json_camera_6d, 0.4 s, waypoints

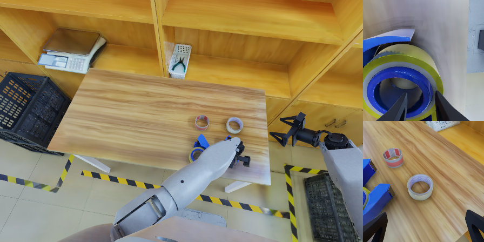R 435 26 812, -64 -29 71, 68 -66 34, 90. L 211 197 894, 3 46 89, -31 85 -43, 32. Base. Head 11 63. Camera 947, 0 -46 -89
{"right": {"position": [0.435, 0.026, 0.812], "rotation": [-0.369, -0.697, -0.615, 0.675, -0.656, 0.338], "gripper": 0.090}, "left": {"position": [0.211, 0.197, 0.894], "rotation": [0.952, 0.258, -0.166, -0.306, 0.850, -0.430], "gripper": 0.032}, "base": [0.000, 0.000, 0.000], "head": [0.200, 1.102]}

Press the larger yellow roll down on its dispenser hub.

{"right": {"position": [0.434, 0.026, 0.812], "rotation": [-0.369, -0.696, -0.616, 0.676, -0.656, 0.337], "gripper": 0.090}, "left": {"position": [0.209, 0.198, 0.901], "rotation": [0.953, 0.258, -0.159, -0.302, 0.851, -0.430], "gripper": 0.032}, "base": [0.000, 0.000, 0.000], "head": [0.200, 1.105]}
